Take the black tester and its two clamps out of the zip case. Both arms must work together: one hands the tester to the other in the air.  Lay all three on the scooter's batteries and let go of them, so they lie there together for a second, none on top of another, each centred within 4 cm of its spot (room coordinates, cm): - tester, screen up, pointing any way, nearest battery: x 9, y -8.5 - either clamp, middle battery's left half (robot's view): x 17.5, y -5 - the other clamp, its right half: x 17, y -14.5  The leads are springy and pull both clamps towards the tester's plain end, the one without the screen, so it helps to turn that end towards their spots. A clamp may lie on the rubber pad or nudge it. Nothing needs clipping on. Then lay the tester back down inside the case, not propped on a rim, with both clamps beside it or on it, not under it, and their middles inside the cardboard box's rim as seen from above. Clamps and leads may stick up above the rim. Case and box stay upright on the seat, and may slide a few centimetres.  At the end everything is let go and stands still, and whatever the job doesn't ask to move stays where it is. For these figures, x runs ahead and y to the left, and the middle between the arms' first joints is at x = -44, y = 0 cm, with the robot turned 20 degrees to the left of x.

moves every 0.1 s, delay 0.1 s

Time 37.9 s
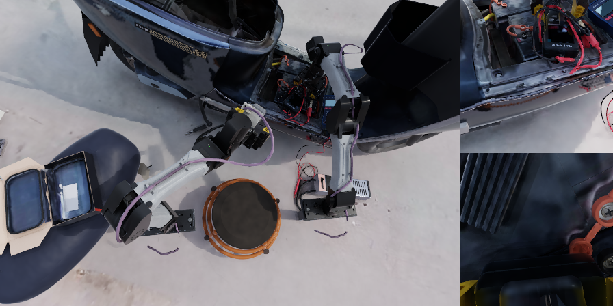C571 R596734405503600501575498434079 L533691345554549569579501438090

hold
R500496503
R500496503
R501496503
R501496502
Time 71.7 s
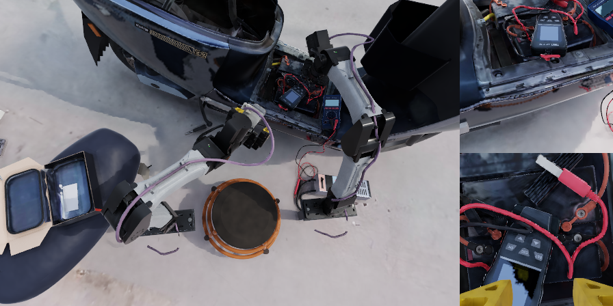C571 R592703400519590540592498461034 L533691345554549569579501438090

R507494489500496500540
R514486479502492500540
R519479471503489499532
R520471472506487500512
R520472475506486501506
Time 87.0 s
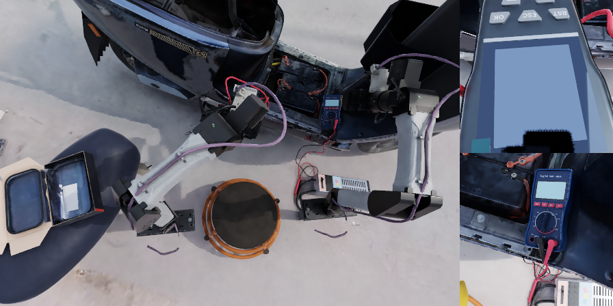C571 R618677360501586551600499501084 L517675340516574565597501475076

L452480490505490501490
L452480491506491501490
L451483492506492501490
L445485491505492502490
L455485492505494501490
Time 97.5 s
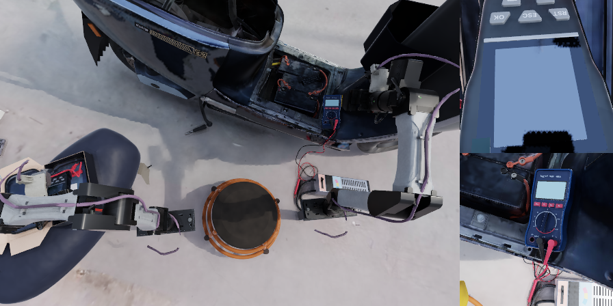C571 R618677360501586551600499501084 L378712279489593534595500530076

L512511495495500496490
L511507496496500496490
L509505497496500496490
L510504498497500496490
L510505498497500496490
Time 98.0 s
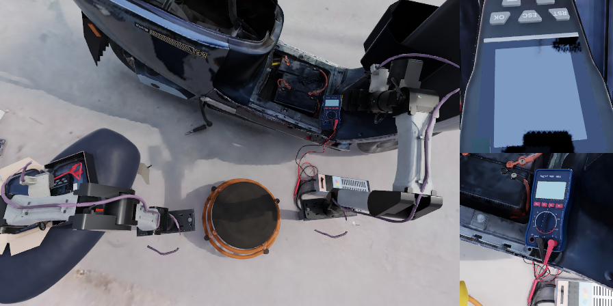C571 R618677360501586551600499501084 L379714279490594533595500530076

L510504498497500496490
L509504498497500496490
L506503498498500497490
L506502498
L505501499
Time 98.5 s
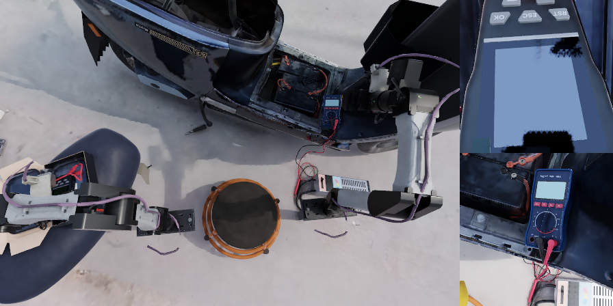C571 R618677360501586551600499501084 L380714278491595530595499530076

L504501500
hold
hold
hold
hold
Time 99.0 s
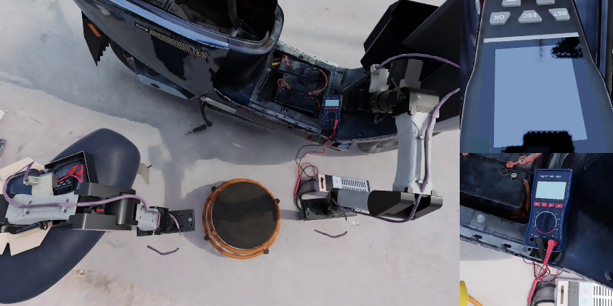C571 R618677360501586551600499501084 L381715278493595530595498530076

hold
L502508500
L505518501499500500490
L503521506500500501490
L496518512502501503490
L490509511502501504490
L489509513504502503490
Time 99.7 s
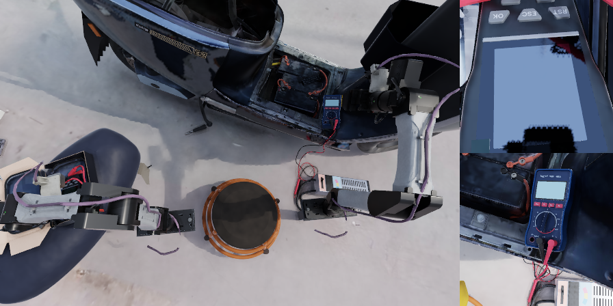C571 R618677360501586551600499501084 L383720280493595530595498530076

L491509514505502502490
L491510516506502502490
L492510516506503501490
L493512512509503502490
L494514508511503502490
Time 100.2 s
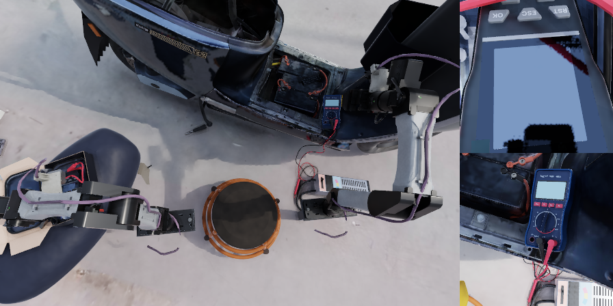C571 R618677360501586551600499501084 L382721283491594533596499528076

L495515505513504502490
L494514503513505503490
L494512503510505502490
L495509505507504502490
L495507505505504501490
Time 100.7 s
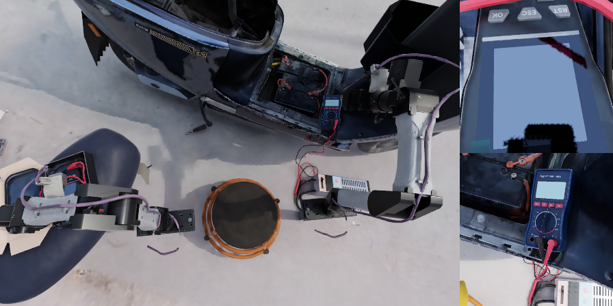C571 R618677360501586551600499501084 L382724284490590542596498527076

L495507505504503501490
L496507504504503501490
L496506504504503501490
L496506503503502500490
L498504502
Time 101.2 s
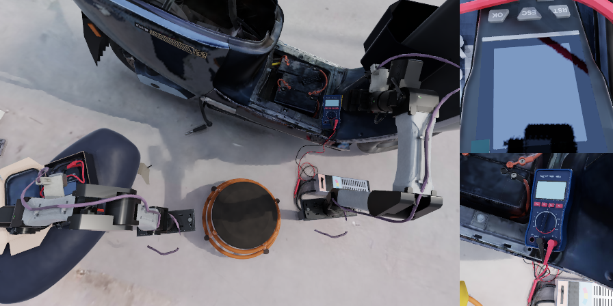C571 R618677360501586551600499501084 L381725285489588546597500524076

L500502501
hold
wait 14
L501504497504500501490
L501507495507501502490
L501510495510502503490
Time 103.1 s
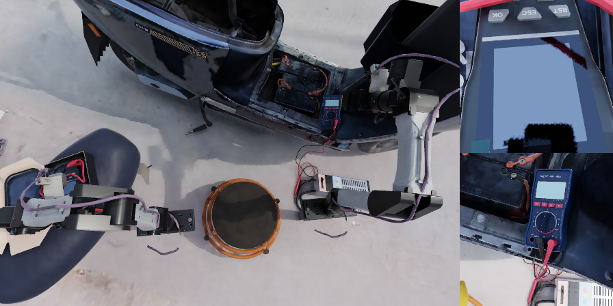C571 R618677360501586551600499501084 L381726284489587548597498525076

L500508498508503503490
L499507501508503504490
L499507500508504504490
L499509500510504505490
L499509500511504505490
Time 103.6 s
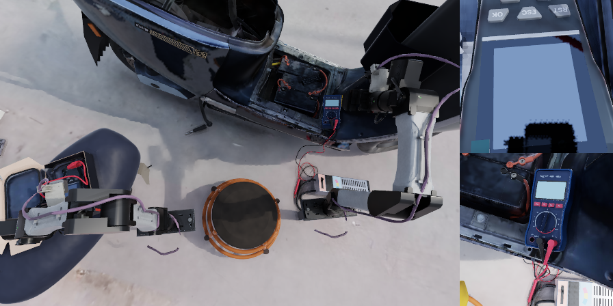C571 R618677360501586551600499501084 L381729283488582556597497524076

L500506501508503504490
L500503503505503504490
L500502504504503503490
L500502504504503503490
L500502504503503503490
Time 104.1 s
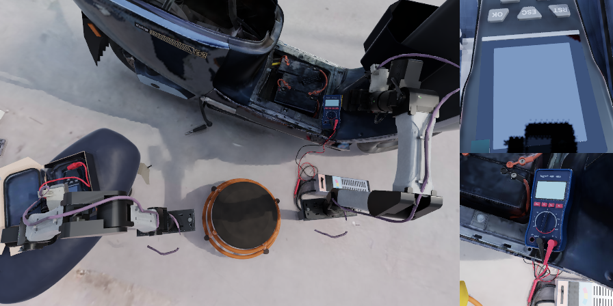C571 R618677360501586551600499501084 L381730282487579559597498523076

L500502504503502502490
L500502504503502502490
L500501503
L500501502
hold
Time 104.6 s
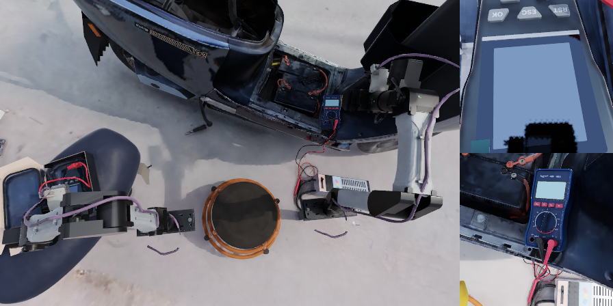C571 R618677360501586551600499501084 L381730282486577562598500522076

L500501501500500500514
L500501500500500499508
L501501500500500499506
L504502499499499497500
L503502498498499497500
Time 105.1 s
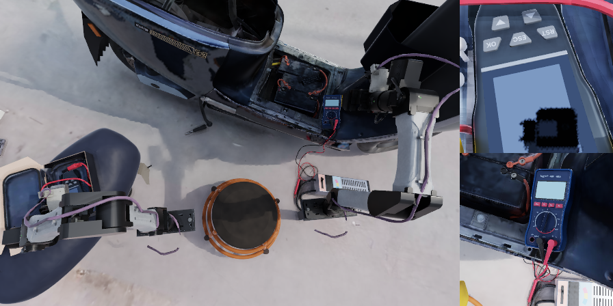C571 R618677360501586551600499501084 L380730283485576563598502521083

L503502498498499497500
L503502499498499497500
L503501498498499498500
L503501499498499498500
L503501499
L503501499
L503501499
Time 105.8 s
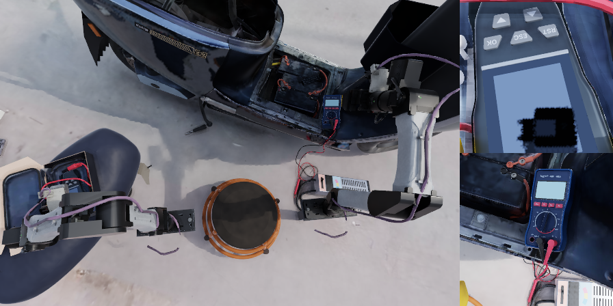C571 R618677360501586551600499501084 L380730283485577563598501522083

L503500499
L503500499
L502500499
L502500500
L502500500
L502487497
L503474495
L503460493499500500500
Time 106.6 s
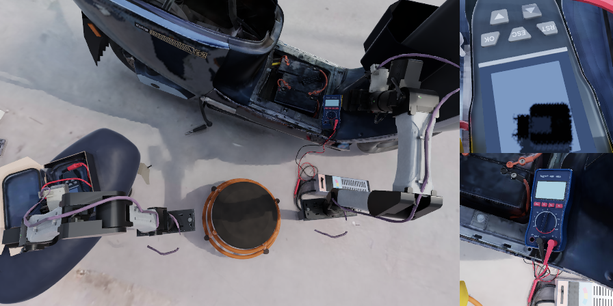C571 R618677360501586551600499501084 L382730282488578561597497522083

L499449493499499503500
L496439494497494504500
L493435494494490505500
L486433501491489503460
L480433508488489501460
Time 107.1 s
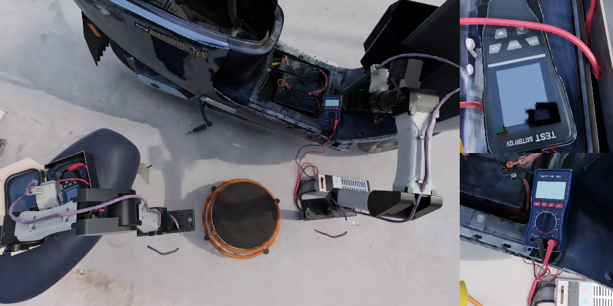C571 R618677360501586551600499501084 L382709280487585552596498527054

L472435519486492499473
L468440524484493497494
L475464515489493496500
L487484504495493497500
L497496495499493498500
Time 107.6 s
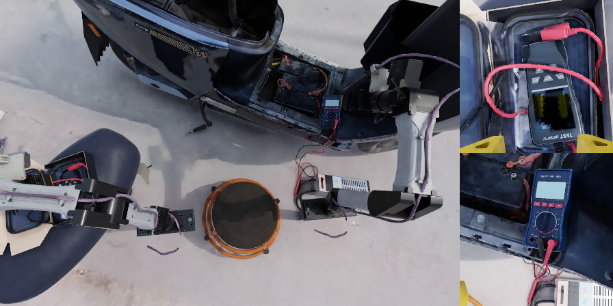C571 R618677360501586551600499501084 L375692289489592537596500529038

L493495496501495502500
L489493498502496505500
L486492500503497506500
L486492501503498506500
L488493502503499506500
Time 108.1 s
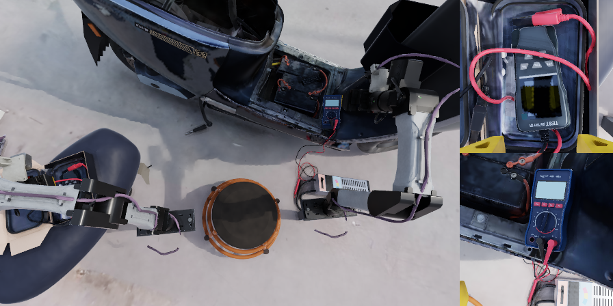C571 R618677360501586551600499501084 L376692287491593535594497533038

L490494503503500505500
L494496503503500503500
L497497503502500502500
L499498503
L500499502
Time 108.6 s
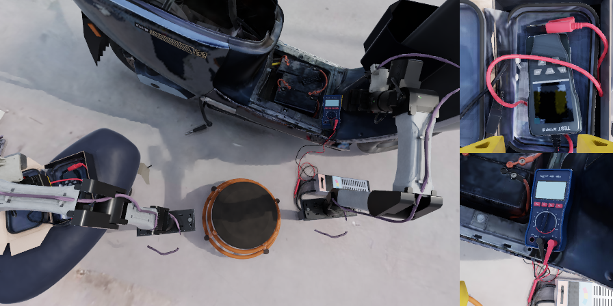C571 R618677360501586551600499501084 L373691287486592536594501534038

L501499502
L502500501
hold
L496512492496504499494
L491524484491508498494
L488531479488510497500
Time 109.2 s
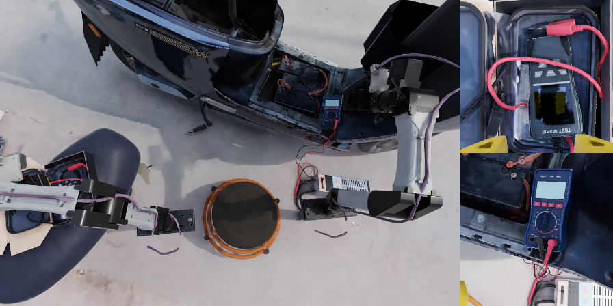C571 R618677360501586551600499501084 L372692287488592536595500532033

L485537473485511497500
L485535471484512498500
L486531471484512499500
L490522477487509500500
L491519479488508500500
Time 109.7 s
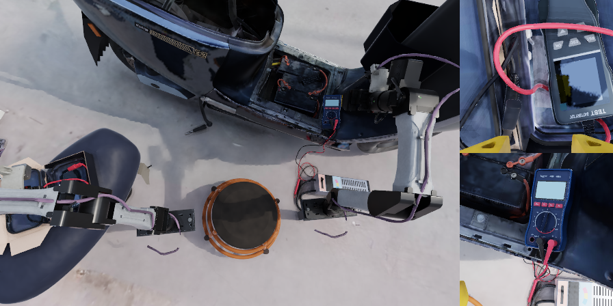C571 R618677360501586551600499501084 L367705280495597525598499521033

L492516480489507500500
L493518481489507499500
L494517482490506498500
L495515484491506499500
L496512485492505499500
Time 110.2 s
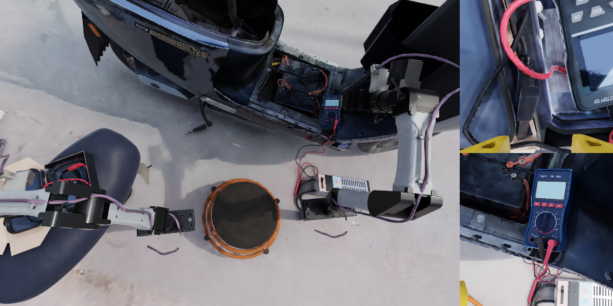C571 R618677360501586551600499501084 L364710276497598517599501515033

L497511485493504499500
L497512486493504498500
L497512486493504498500
L498511488493504498500
L499508489494503499500
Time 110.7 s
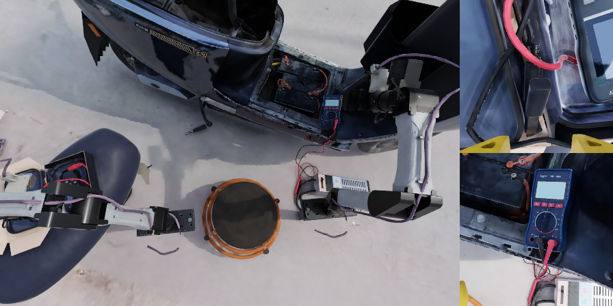C571 R618677360501586551600499501084 L362712274497599514599501511033

L500505490495502499500
L501504491496502498500
L502504492496501498500
L502504492496501498500
L503504493497501498500
